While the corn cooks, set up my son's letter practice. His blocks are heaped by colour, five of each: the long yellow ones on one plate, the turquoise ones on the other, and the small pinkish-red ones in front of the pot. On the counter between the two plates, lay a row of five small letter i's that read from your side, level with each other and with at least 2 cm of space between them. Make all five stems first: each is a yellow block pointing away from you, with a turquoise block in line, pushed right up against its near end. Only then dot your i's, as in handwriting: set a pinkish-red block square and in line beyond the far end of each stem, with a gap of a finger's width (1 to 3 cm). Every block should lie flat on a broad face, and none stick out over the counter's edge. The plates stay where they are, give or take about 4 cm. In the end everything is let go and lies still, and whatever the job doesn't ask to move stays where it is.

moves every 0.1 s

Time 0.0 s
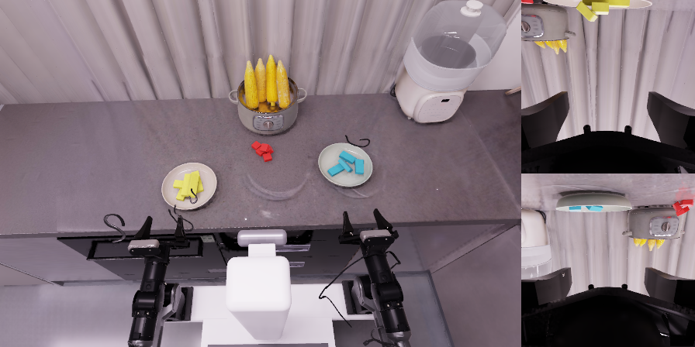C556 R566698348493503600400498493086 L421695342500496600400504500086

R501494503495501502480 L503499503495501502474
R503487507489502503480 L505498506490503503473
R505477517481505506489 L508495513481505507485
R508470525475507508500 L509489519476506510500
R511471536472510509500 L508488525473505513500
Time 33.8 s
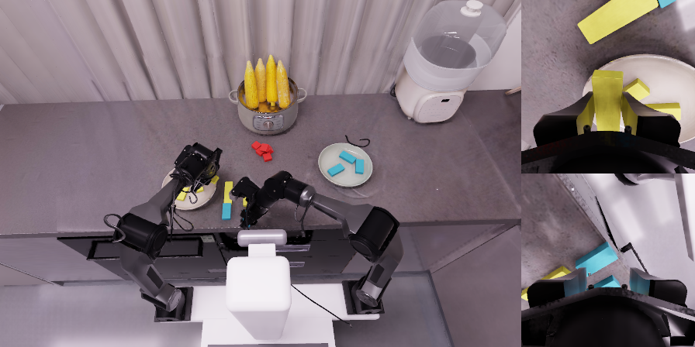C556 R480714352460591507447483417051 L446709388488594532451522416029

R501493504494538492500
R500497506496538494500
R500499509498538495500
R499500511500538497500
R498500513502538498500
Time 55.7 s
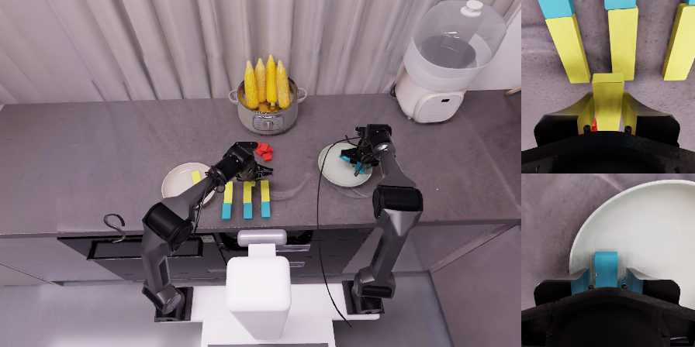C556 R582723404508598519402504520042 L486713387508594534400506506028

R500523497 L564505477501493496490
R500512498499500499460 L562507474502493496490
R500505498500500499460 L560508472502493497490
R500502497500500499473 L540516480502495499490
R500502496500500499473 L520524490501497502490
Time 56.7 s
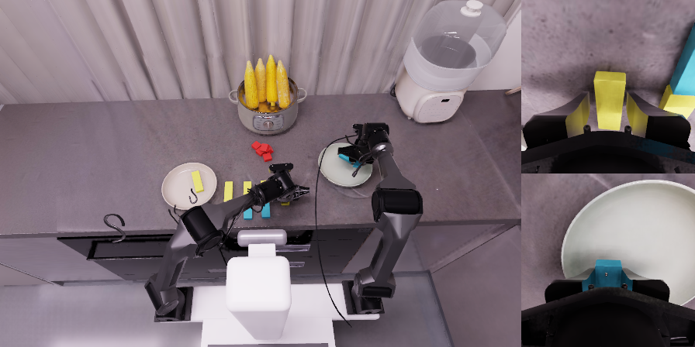C556 R576716405507596525402503518028 L513726376508593535400509498041

R430480481503496502490 L494497503
R426496472499496502490 L492483502
R427501468497495501490 L491468502503500499500
R442500469498497501490 L477454511506498497500
R455499473499498500490 L465443520509496495500
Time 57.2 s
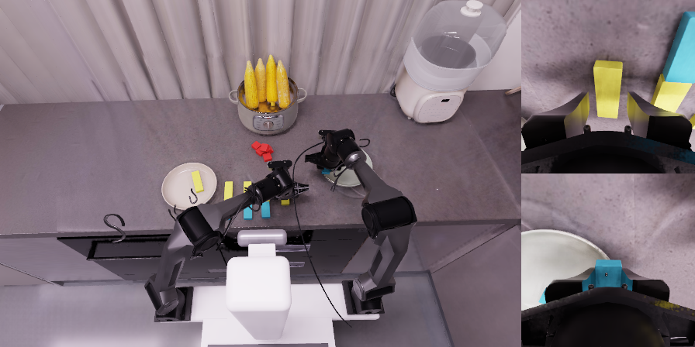C556 R547713395501597525401499510028 L511719377509592537401511497042

R477499481 L445453530510493498500
R492499489 L430469536509491502500
R501498494 L421483536509491506508
R503498496 L420487534509492506508
R503499496 L419488528509493507505
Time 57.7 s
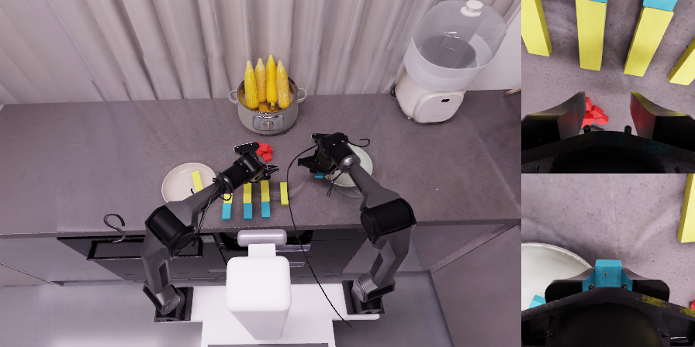C556 R542713392501597525401498511028 L484709389501589546402510484049

R503498496 L418488524508493507500
R503498496 L417490518508493508500
R503498496 L416492513507493508500
R503498496 L417494506507493509500
R503498496 L417495502506493510500
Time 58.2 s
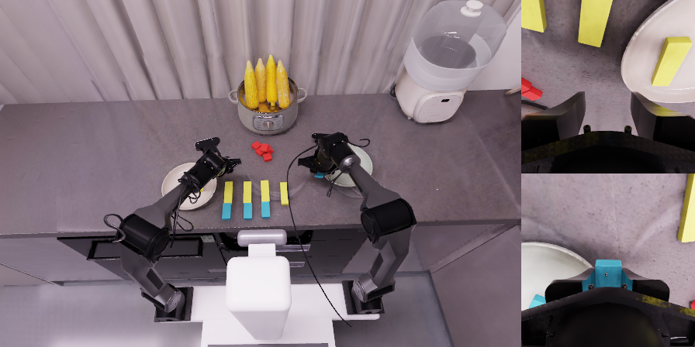C556 R542713392501597525401499510028 L451707394487585552404503471050

R502499496 L429496498505495509500
R501500497 L440497496504496508500
R501501498 L463499498503499506500
L481500500502501505500
L492500501501502504500
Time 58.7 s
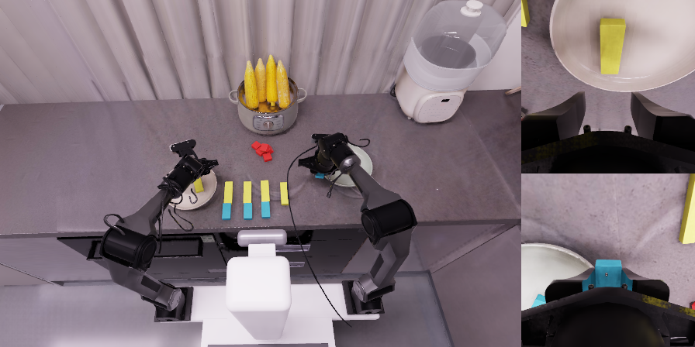C556 R543713391502597525401500511028 L434706392479582553406499465050

L495500501501502503500
L495500501501502503500
L495500501501502503500
L495500501501502503500
L495500501500502503500
L495500501501502503500
L496501501
L496501501
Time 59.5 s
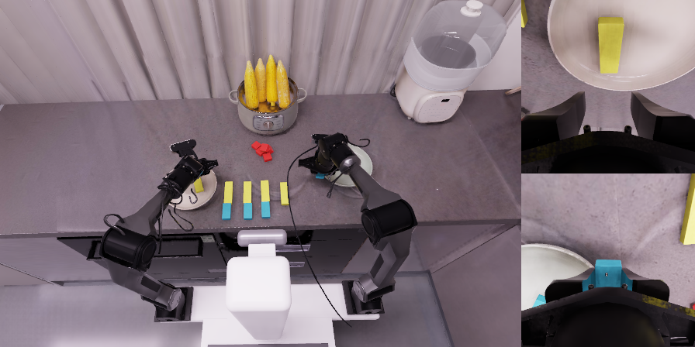C556 R543713391503597525401500511028 L434706393479582554406498466050

L496500501
L496500501
L497500500
L497500500
L496500500
L496501501
L496501501
L496501501
L497501501
L497501500
L497501500
L498500500
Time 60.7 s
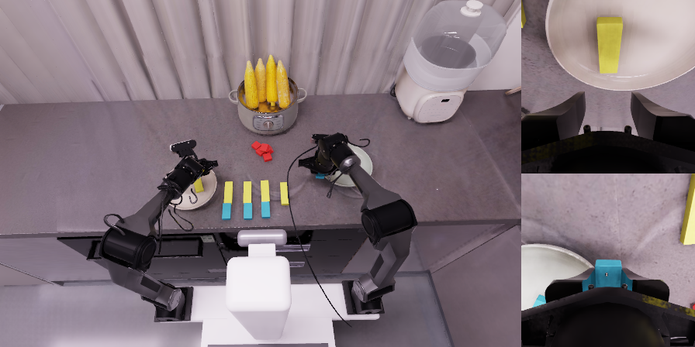C556 R543713391503597525401500511028 L433706393479581554406498467050

L498500501
L498500501
R489501492500499500490 L498515500497500500500
R478502485499498501490 L498530500495500499500
R462504472499497501490 L497547499492500499500
R452505463499496501490 L498559497490500498500
R449506453499496501490 L499551497492499498500
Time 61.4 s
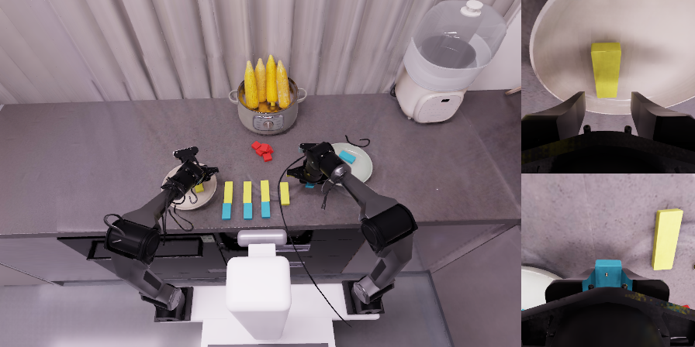C556 R531714380502597523400500506028 L433719392480585549405496468050

R450507450499496501490 L500539497495499498500
R455509447500496501490 L500522498498499499460
R459511445500495501490 L499512499499499500460
R471525456500496500490 L498507499499499500464
R481538467499497498490 L497506498498499500472
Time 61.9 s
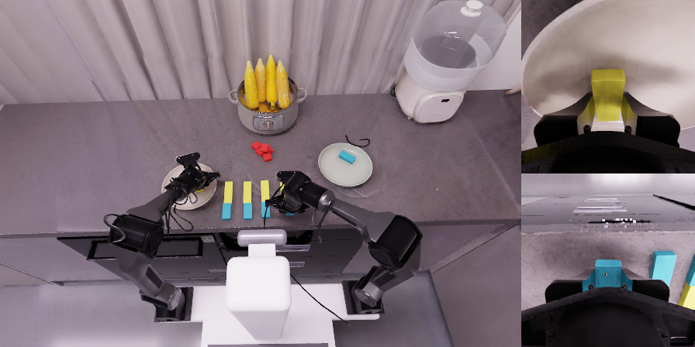C556 R515719357500598522400500499028 L433725392481586548405497468028

R492540485 L498495498498499500472
R497536496 L498483498498499500472
R498524507 L505465502500500500490
R498514512 L512450505502501499490
R498508516499500499490 L531457510502503498490
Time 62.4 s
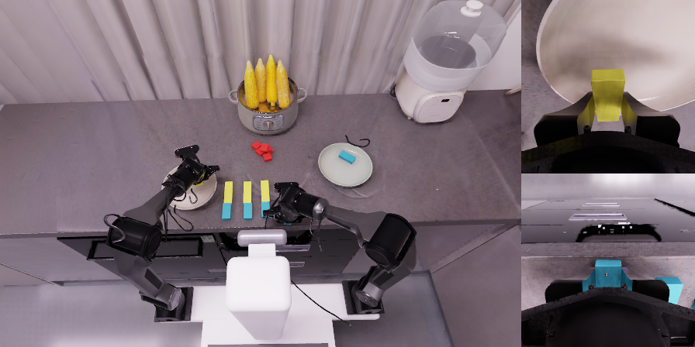C556 R513727355500598522400500499028 L435714394482585549405498468028

R498505518 L550471512502505497490
R499504518 L564486510501506496490
R498504517499500500490 L568496509500506496490
R499505511498500500515 L568500505500505496490
R500506506498500500515 L567499502500504496490
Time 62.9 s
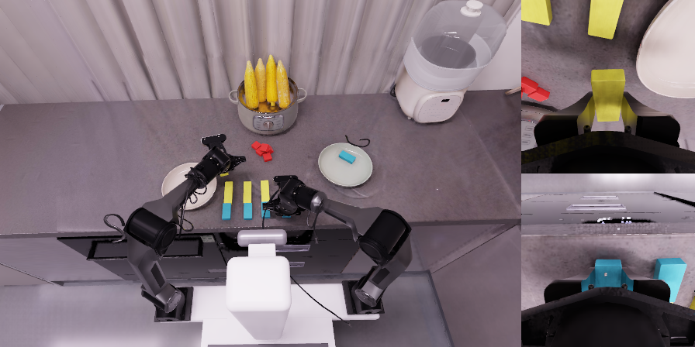C556 R513727361499597523400499499035 L460709399490584553402503478028

R499506503498500499512 L556499499500503496490
R499506502 L544498497500502497490
R499493502 L524498497
R500480502499500500500 L511497498
R506467512500495500500 L503497499
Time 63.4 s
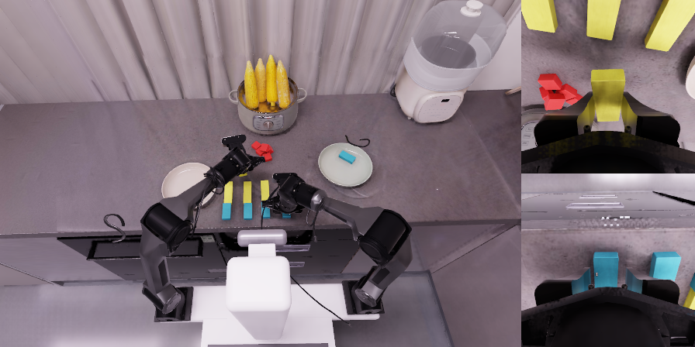C556 R512723362499597523400499499041 L474710399494584553402505482028

R512459523501489501500 L500496499
R522467541501482501500 L500496499
R530480552500477501500 L500496499
R537491558501474500510 L500496499
R540498559502473500510 L500496499
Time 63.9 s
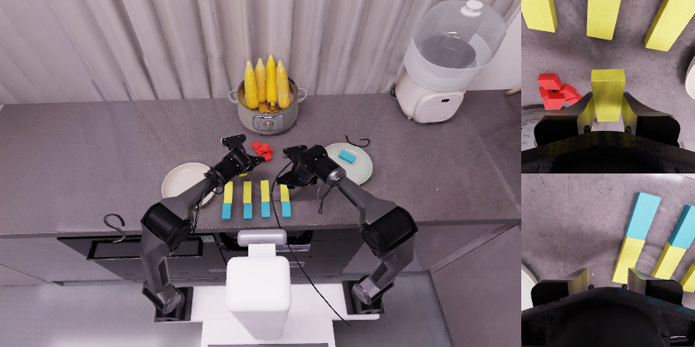C556 R524711381491597525403498474048 L474709399494585553402505481028

R544500556504474500505 L500497499
R546498554506475501500 L501497499
R548497550508476501500 L501498499
R550496548510477500500 L501498499
R553495544511478500500 L501498499
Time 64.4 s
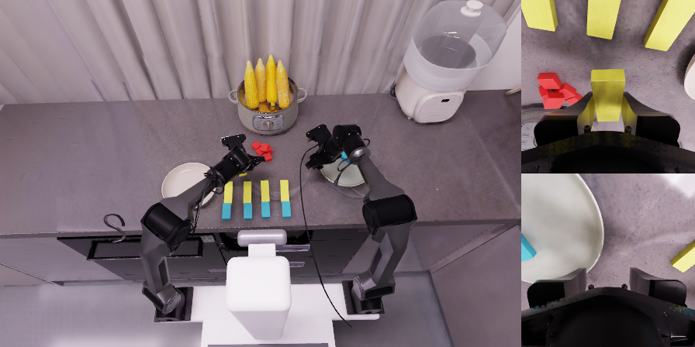C556 R546710402484594529417504444051 L474709399494585553402505480028

R555494542512479499500 L501498500
R558493538514481499500 L501498500
R559492534514482498500 L501498499
R549492527513485499500
R539491523512488499500
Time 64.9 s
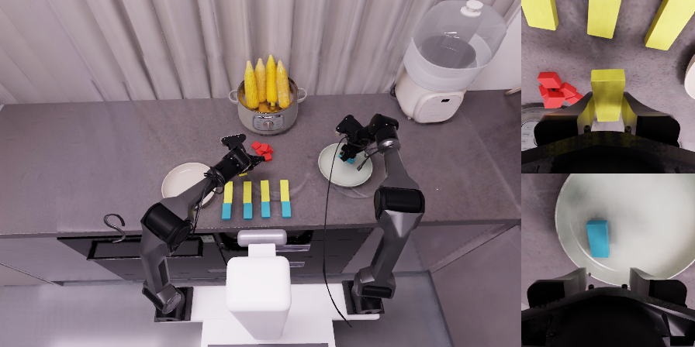C556 R571709415481590538434517427051 L474709399494585553402505480028

R520492515509492501500
R505493511506496503500
R497494509504499504500
R494494508504500505500
R494494507504500505500
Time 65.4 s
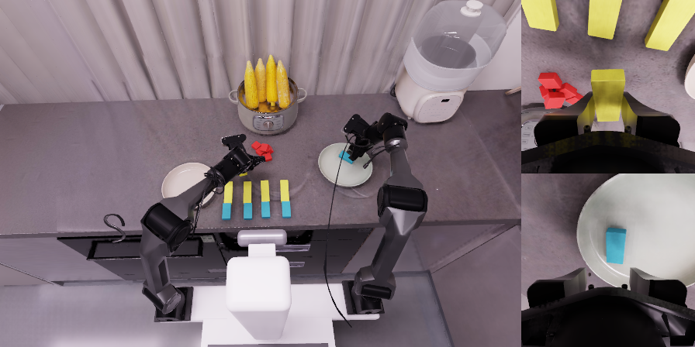C556 R575709417480589540439521424051 L474709399494585553402505481028

R495494507503500505500
R495494507503501504500
R495494507503501504500
R495494506503501504500
R495494506503501504500
R495494506503501504500
R495494506503501504500
R495494506503501504500
R495494506503501504500
R496495506503501504500
R497496505502501503500
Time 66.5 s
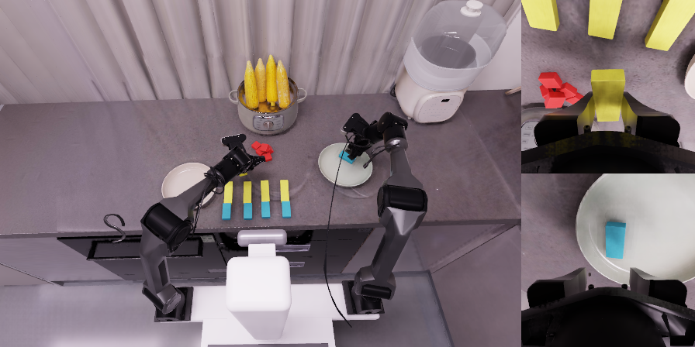C556 R574708418478588541438520424051 L474709399494585553402505481028

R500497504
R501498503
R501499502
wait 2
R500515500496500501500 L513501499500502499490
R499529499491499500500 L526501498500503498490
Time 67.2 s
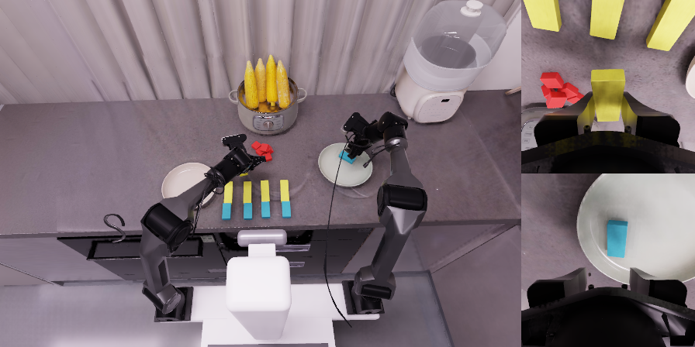C556 R574708419478588542438520424051 L475709399494585553402505481028

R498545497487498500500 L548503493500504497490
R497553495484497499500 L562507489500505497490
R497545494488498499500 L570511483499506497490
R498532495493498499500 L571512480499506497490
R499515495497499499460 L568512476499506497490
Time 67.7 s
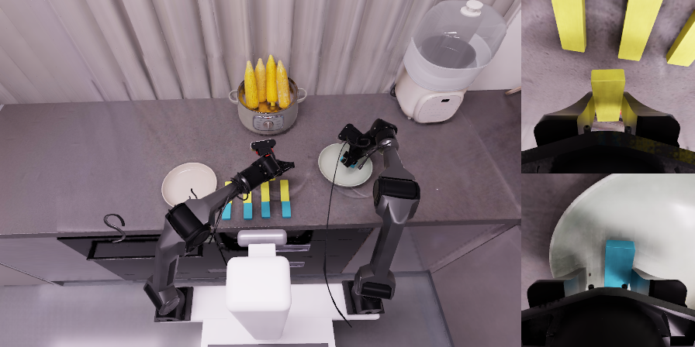C556 R574726418477593528439508421051 L499710394503584554401511489028

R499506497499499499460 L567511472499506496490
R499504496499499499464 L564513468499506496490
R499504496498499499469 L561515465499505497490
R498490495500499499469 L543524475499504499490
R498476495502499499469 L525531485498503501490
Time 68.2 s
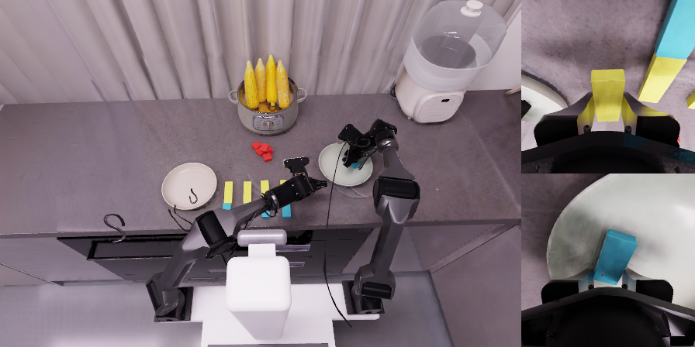C556 R574726418477593528438508422033 L527718380511585551401514498028

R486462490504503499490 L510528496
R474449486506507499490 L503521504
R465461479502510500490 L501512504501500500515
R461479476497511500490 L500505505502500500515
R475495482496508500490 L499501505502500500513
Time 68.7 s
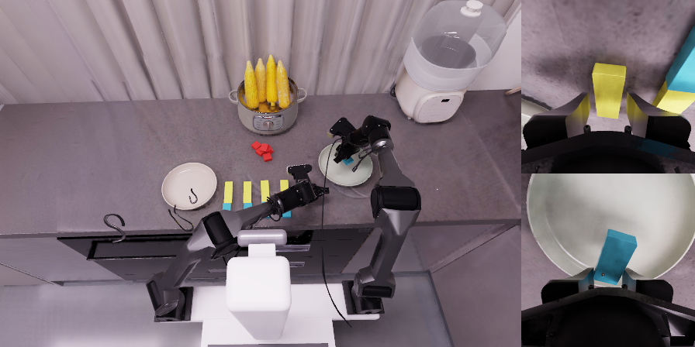C556 R562713413479592533430510429033 L529724379511586550401514497041

R489500490497504499490 L498500505
R500499495 L496488505
R502498497 L494475505
R502498497 L483460510503501499500
R502498497 L472448515504501498500
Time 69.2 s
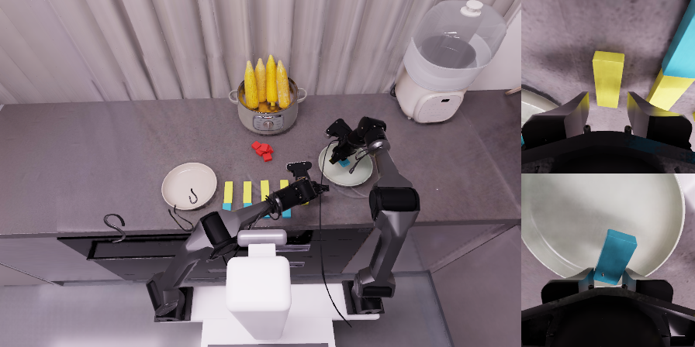C556 R561713412480593532429508431033 L528721379511586550401514498042

R502498497 L454454524503502500500
R502498497 L439467531501503504500
R501498497 L430483530499504506518
R500499498 L428490528498505507518
L430491522499506506509
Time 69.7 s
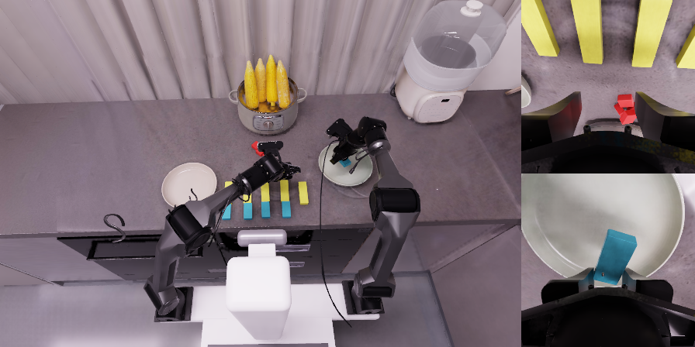C556 R561712411481593532429510430033 L502707389508587549400510500059

L431491519499507505500
L430492513499507504500
L430495510499506504500
L430497504500506503500
L431499500500506503500
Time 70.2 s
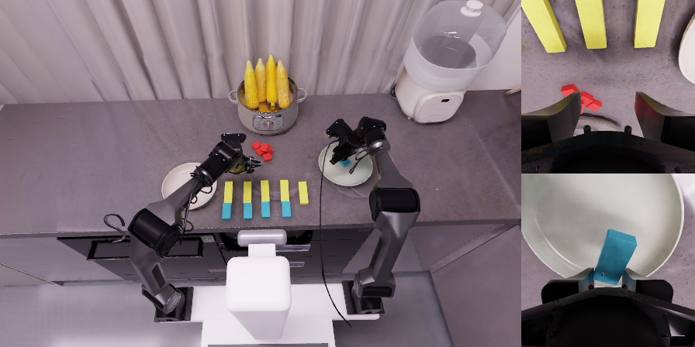C556 R561712411481593532429510430033 L471703392506589546400503507059

L432501494500506502500
L434504491500506502500
L446506490501505502500
L458507491501504501500
L478507496
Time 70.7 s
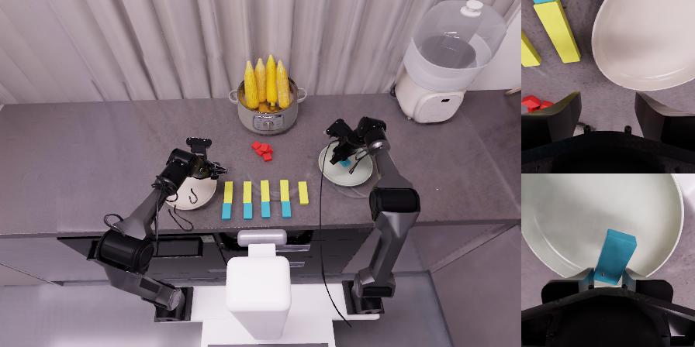C556 R561712411481593532429510430033 L445701387504589546401498512059

L493507501
L502507504
L504507505
L504508505
L504508505
L504508504
L504508504
L504507505
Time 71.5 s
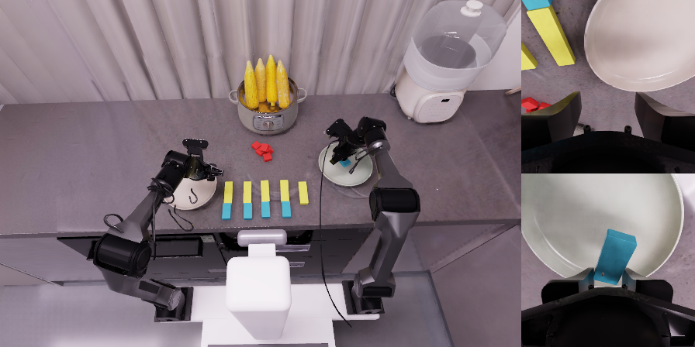C556 R561712411481593532429510430033 L444701386504589546401498513059

L504507505
L504507505
L504507505
L504507505
L504507505
L503507504
L502507503
L501507502
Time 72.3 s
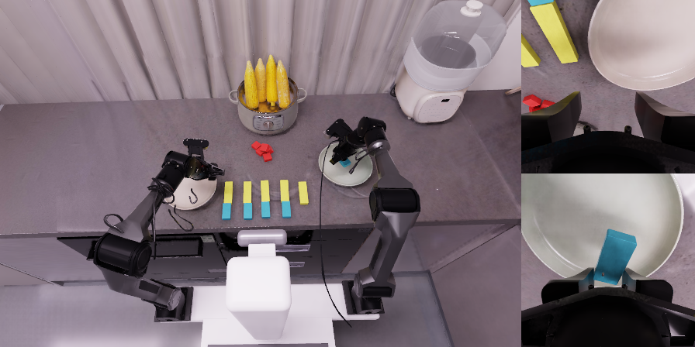C556 R561712411481593532429510430033 L445702387506588547401500514059

L500506502
L500506502
L500505501
L500505501
L500505501
L500505501
L501505501
L500504501
L500503501
L500502501
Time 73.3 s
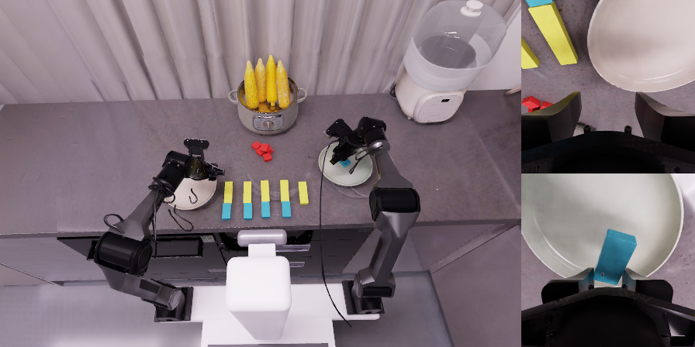C556 R561712411481593532429510430032 L445703387506588547401500514059

hold
R490501492498504500490 L510498510500501498490
R479501485496508500490 L519494520501503496490
R464502471494516500490 L535487535503506492495
R454502462494521500490 L546481545504508490500
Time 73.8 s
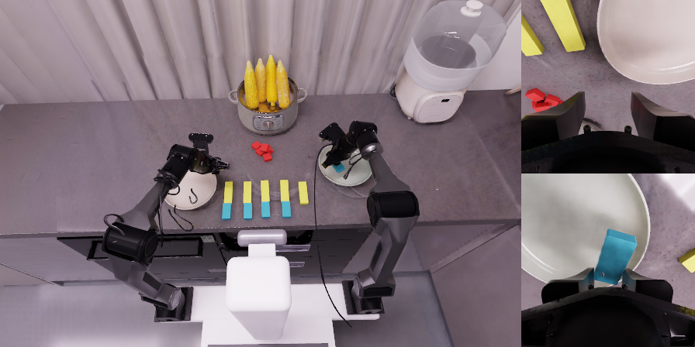C556 R553713403485595528422506438032 L451702395512587547401504516050

R453503455495525500490 L556479548505509488500
R455504453497527499490 L561479547505510487500
R461505449499529499490 L565480543505512486500
R465506447501529499490 L567479541506513485500
R472509444504530500490 L569478536507514484500
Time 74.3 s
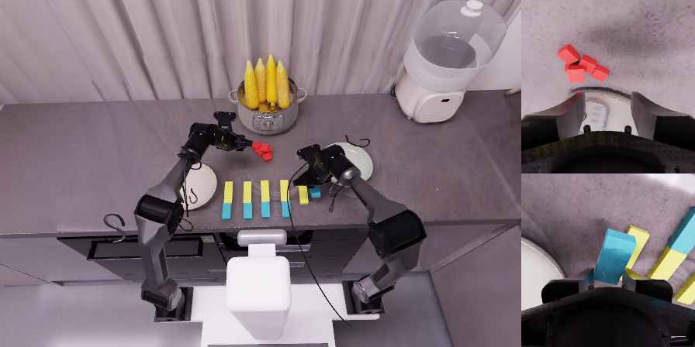C556 R534713378496597526405504470032 L474700417532581549407519530050

R476512444507531501490 L571476533508515483500
R488527459507524499490 L564475523508514484500
R497542476506517496490 L555474515508512486500
R503543494504508495490 L535472504506508490500
R503537503503502495490 L520469497505505492500
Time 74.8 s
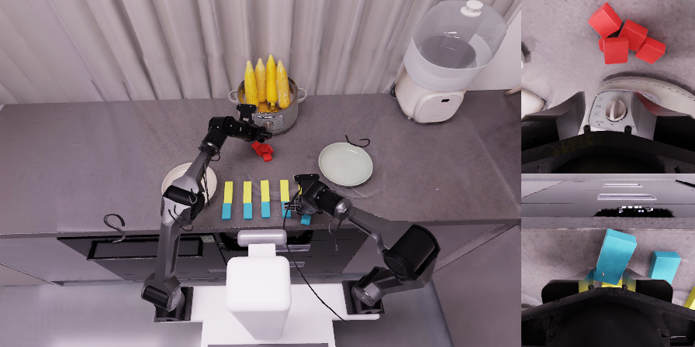C556 R530723361504595531400504499032 L493704428549574546415529544050

R501524513502499496490 L510467493504503494500
R501516517501498496490 L508465493505502494500
R502511520501498496490 L507466494505502495500
R502508522501498496490 L507466494505502495500
R502506523500497497490 L507466494504501494500
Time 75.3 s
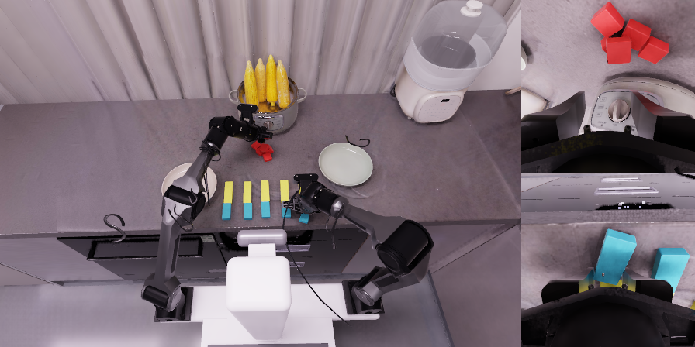C556 R530726365504594533400504501032 L494703428550573546416529545050

R502506523500497497490 L507466494504501494500
R502507518500497497515 L507467493504501495500
R501508512500497496515 L506467493504501495500
R501508509500498496513 L506467493504501495500
R501508508500498496500 L507467493504501495500
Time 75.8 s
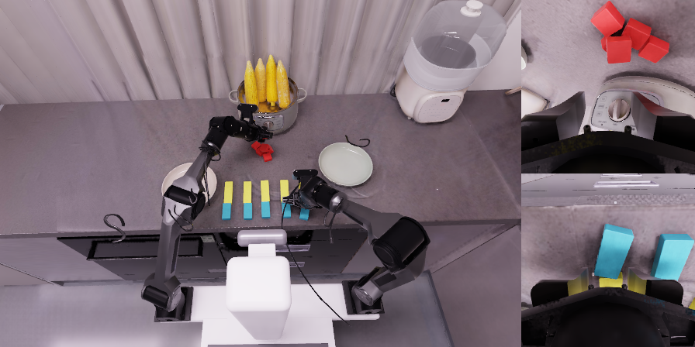C556 R530726368503594533400503500046 L494703428550573546416529545050

R501509508500498496500 L507467493504501495500
R502509507500498496500 L506467493504501495500
R502509507500498496500 L507467493504501495500
R502508507500498497500 L507467493504501495500
R502508507500498496500 L507467493504501495500
R501494507500498497500 L507467493504501495500
R501479507500498497500 L506467493504501495500
R509464517503496499500 L506470494504501495500
R517453526505493502500 L505471494504501495500
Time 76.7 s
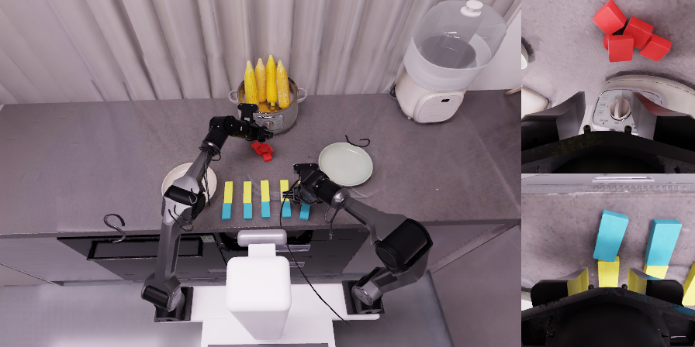C556 R530717371501594534400501499046 L494703428550573546416530545050

R532459542508490502500 L505471494504501495500
R542468552511487500500 L504471494503501495500
R543480549511488497514 L504473495503501496500
R537485544511490496514 L504474495503501496500
R521491531508493497507 L504474495503501496500
